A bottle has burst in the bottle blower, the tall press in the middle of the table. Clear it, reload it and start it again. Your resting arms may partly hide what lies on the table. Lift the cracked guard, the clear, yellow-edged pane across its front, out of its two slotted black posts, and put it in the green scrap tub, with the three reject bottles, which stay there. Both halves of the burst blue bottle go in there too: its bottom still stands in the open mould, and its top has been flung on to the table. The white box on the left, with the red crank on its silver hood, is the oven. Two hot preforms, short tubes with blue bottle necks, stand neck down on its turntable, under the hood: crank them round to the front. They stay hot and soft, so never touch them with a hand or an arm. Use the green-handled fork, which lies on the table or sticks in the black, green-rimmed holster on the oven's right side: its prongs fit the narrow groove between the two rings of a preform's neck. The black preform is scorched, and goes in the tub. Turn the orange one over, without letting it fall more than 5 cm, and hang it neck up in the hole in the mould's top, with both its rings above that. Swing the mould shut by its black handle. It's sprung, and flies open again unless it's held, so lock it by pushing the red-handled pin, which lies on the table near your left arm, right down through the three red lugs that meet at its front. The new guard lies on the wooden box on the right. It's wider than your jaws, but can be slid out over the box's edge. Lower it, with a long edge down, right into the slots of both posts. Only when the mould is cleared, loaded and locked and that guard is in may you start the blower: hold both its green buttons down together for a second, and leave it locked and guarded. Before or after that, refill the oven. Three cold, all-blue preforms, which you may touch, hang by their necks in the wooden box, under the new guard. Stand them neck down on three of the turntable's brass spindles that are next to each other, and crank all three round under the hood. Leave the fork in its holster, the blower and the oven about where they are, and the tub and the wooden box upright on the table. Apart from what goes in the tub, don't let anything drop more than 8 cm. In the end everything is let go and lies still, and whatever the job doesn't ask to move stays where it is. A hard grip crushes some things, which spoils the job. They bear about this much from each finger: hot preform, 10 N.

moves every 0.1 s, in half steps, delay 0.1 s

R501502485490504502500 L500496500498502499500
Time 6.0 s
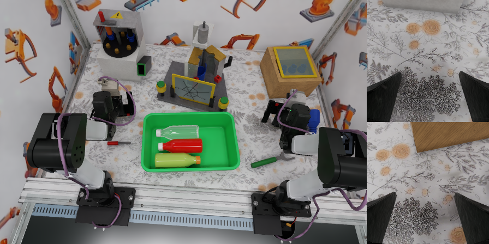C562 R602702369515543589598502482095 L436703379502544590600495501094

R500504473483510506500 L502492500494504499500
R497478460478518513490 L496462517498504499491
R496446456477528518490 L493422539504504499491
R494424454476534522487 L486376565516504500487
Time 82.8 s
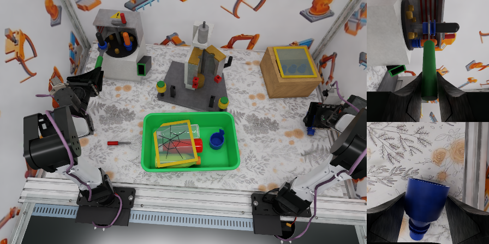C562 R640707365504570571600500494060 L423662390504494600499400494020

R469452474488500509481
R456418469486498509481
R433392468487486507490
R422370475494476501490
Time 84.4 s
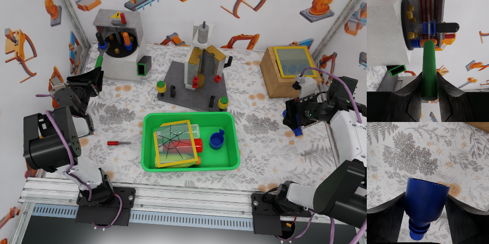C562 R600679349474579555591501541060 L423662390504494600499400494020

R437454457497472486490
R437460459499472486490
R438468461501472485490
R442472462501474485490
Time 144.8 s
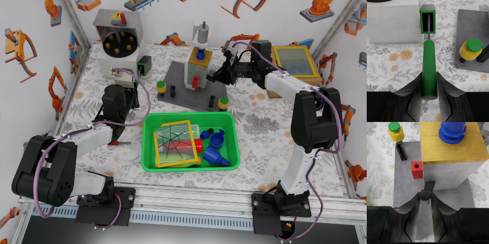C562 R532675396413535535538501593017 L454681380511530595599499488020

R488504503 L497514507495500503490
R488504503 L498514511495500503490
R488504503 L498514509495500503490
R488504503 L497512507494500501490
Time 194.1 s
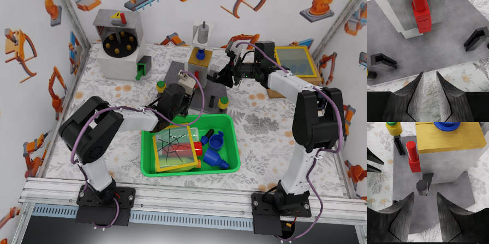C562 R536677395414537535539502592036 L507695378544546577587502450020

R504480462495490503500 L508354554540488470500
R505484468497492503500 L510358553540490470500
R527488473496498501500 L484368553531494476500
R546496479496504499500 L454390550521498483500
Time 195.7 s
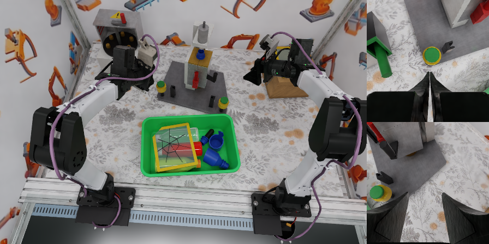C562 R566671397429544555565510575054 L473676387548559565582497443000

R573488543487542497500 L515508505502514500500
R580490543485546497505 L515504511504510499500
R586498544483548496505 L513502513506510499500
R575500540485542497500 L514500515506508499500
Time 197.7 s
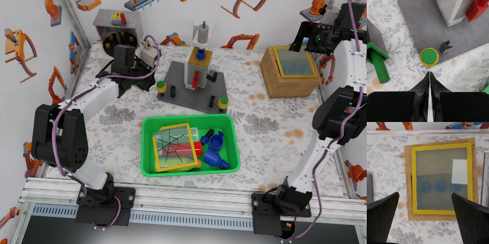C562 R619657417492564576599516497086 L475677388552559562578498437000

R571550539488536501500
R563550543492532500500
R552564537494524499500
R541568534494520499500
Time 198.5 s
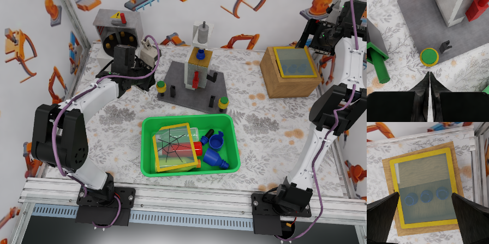C562 R628663423500567574597517485086 L475677388552559562578498437000

R533542537505514497500
R533542536503514497500
R530550534501512498500
R530556530500512498500
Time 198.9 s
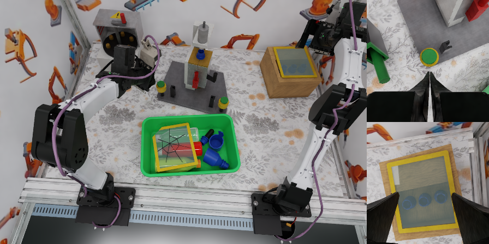C562 R629665424500567574597517484086 L475677388552559562578498437000

R530552530500512498500
R530546530501514496500
R529546528501512496500
R527544529501512498500
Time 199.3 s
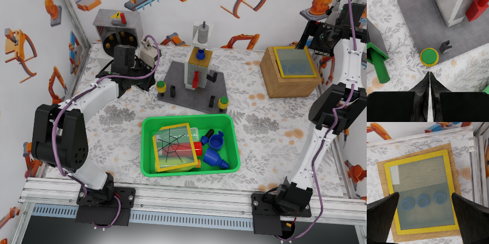C562 R629666425501567574597517484086 L475677388552559562578498437000

R527546527500512498500
R526548525500512498500
R523544521500512498500
R518526514500510498500
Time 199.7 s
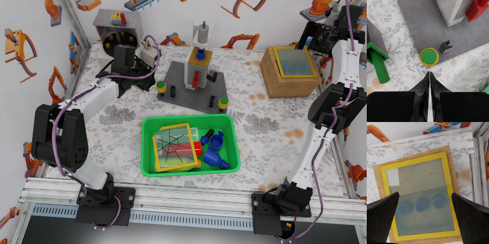C562 R631669427502567574597517482086 L475677388552559562578498437000

R510508508501506498500
R505500503
hold
hold
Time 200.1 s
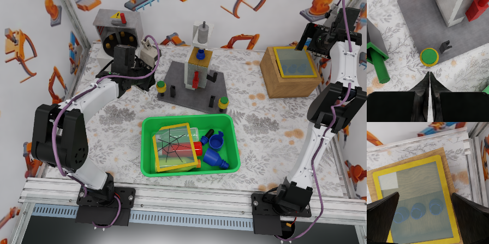C562 R633671428505566575596516479086 L475677388552559562578497437000

R497502497
R497502497
R497502497
R497502497
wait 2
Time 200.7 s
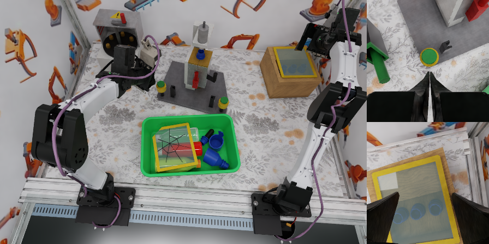C562 R633672428506566574596516479086 L475677388552559562578497437000

R498492500
R500492500
R498492500
R501488504504500499500
R504484509507500496500
R506494507507500496500
R509504504507500496500
R508512498
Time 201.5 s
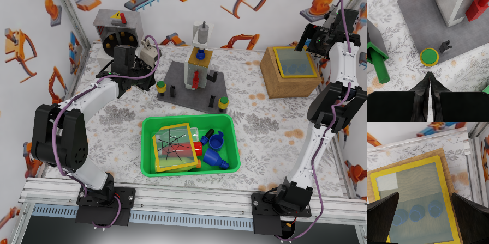C562 R633674429506567574596516479086 L475677388552559562578497437000

R507494496507500496500
R506486499507500496500
R503494497
R503492495
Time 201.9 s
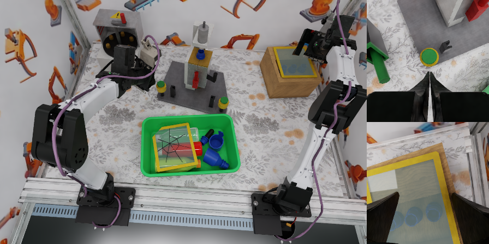C562 R633678429506566575596516479086 L475677388552559562578497437000

R502494491
R496492491500502498500
R491494490
R479492488
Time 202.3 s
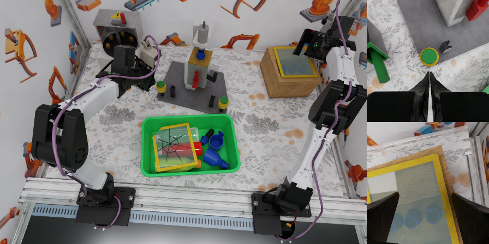C562 R634678429506564576596516479086 L475677388552559562578497437000

R466492487
R458494485
R447492485
R450492487
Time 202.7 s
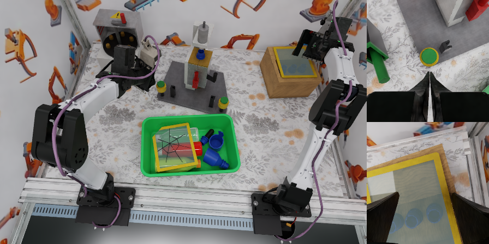C562 R633678429509564576596513477086 L475677388552559562578497437000

R448494487
R445494486495498505500
R442494487496496507500
R440494487496496507500
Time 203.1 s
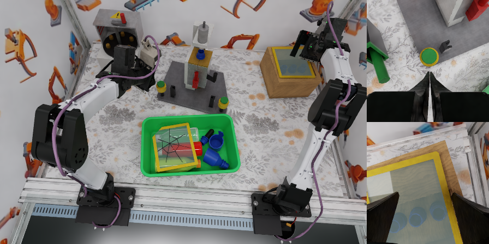C562 R630679428512564576596511475086 L475677388552559562578497437000

R448488487496494507500
R450484489497494507500
R450486489496494507500
R447488485496494507500
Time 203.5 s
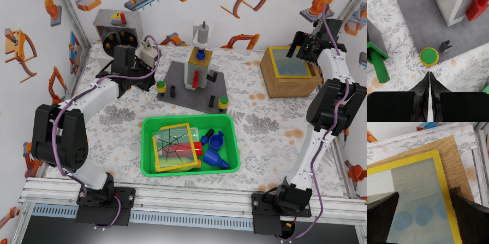C562 R628680428511565575596512475086 L475677388552559562578497437000

R447490485496494507500
R451490485496494507500
R456488488496494507500
R460488489496494507500
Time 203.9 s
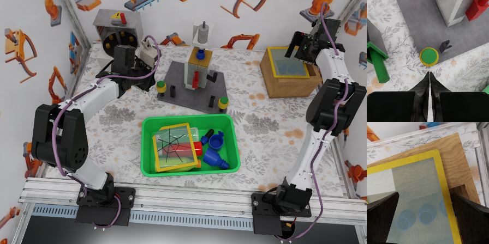C562 R626680427511565575596513475086 L475677388552559562578497437000

R462488488496494507500
R462488488496494507500
R464488488497494505500
R471488490497494505500
R486488493
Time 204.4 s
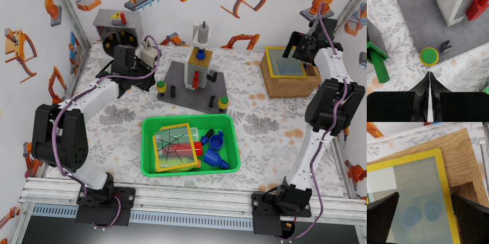C562 R622680426509567574596514476086 L475677388552559562578497437000

R500490498
R509490502
R509490502
R509490504
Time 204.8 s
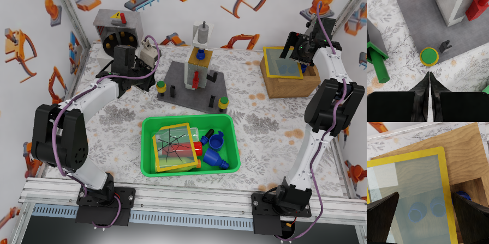C562 R619680426506568573596515478086 L475677388552559562578497437000

R507490504
R505490505
R505490505
R505490505
R505492505
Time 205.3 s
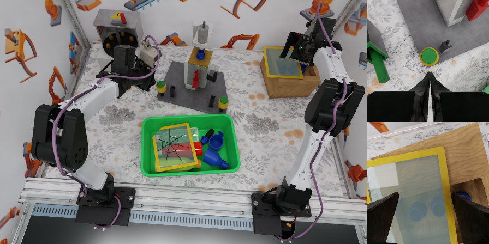C562 R619680426506568573596515478086 L475677388552559562578497437000

R505492505
R503488495500500500500
R501486485494500501500
R501466477492500502500
R504446472490500502500
R513410485501502496500
R521386495510502491500
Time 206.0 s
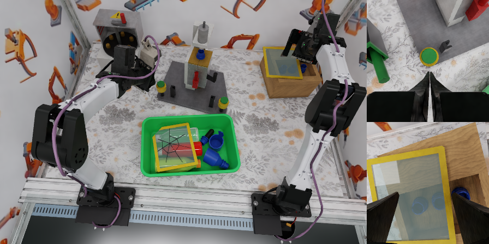C562 R619674424504569572596516478086 L475677388552559562578497437000

R519406492516500480500
R512434483518496469500
R503472467517492457500
R500492471521490448500
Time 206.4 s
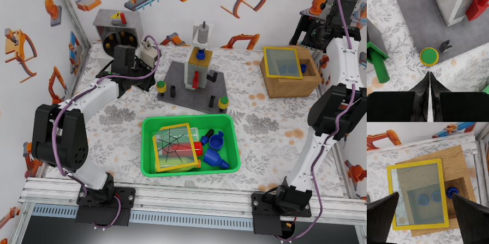C562 R620657421507562578597513482086 L475677388552559561578497437000

R496506472521488442500
R493504477523486439500
R494498475523486439494
R498490472525488439494
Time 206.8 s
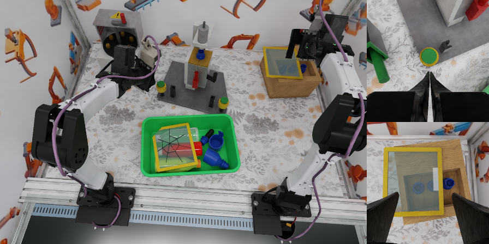C562 R615659412511556582599493491086 L475677388552559561578497437000

R497488470525488439493
R495490468525488439500
R492492467523488439495
R494494464523488439500
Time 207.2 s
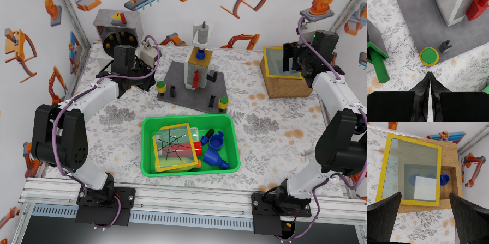C562 R610659403513545588596471500078 L475677388552559561578497437000

R493494463523490441495
R493492461523490441500
R490490467525490441500
R489490472528488442500
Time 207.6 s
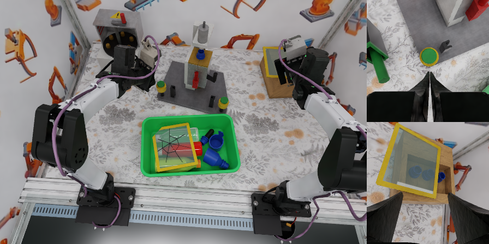C562 R606660395513534593586449507073 L475677388552559561578497437000

R488498484528486442495
R486508493526486443495
R484510504526486443500
R483510508528486442500
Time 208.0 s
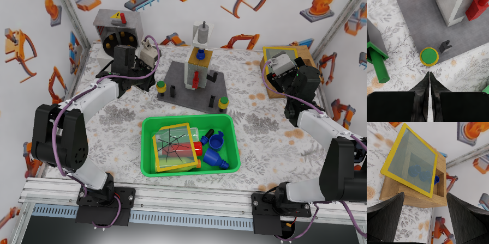C562 R602662390509523597570429510069 L475677388552559561578497437000

R484518512526486445500
R484532512522486444500
R481540508520484444495
R477536507522482444495
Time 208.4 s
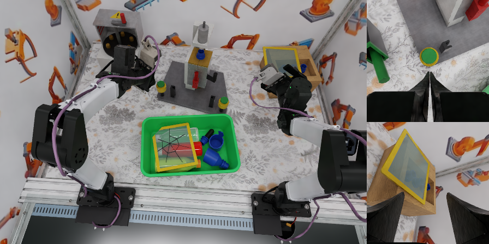C562 R599665391505511599550414507068 L475677388552559561578497437000

R474534504522482444495
R472532502524482443500
R475534500519484448500
R479534497514486456500
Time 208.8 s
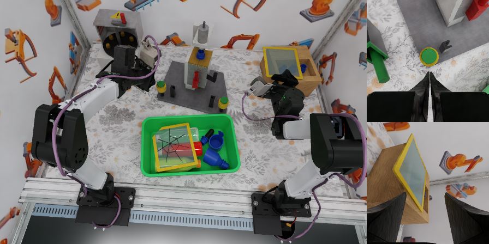C562 R596671393497503600527404504062 L475677388552559561578497437000

R484532493510490463500
R488532493507494470500
R494532491505496476500
R498538490500500482500
